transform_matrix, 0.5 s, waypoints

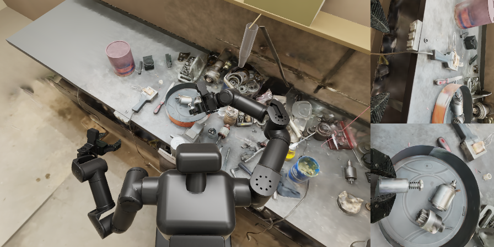R 545 -5 136, 35 35 -87, 44 -88 -17, 28. L 379 448 142, 76 -30 -58, -37 -93 -2, 95. Camera -191 18 1293, 49 2 -87, 1 -100 -2
right matrix: 0.827 0.443 0.348 0.545 0.325 -0.880 0.347 -0.005 0.459 -0.174 -0.871 0.136; gripper: 0.028
left matrix: 0.533 -0.374 0.759 0.379 -0.229 -0.927 -0.296 0.448 0.815 -0.016 -0.580 0.142; gripper: 0.095

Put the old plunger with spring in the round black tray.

right matrix: 0.806 0.481 0.346 0.594 0.359 -0.861 0.360 0.081 0.471 -0.166 -0.866 0.084; gripper: 0.000
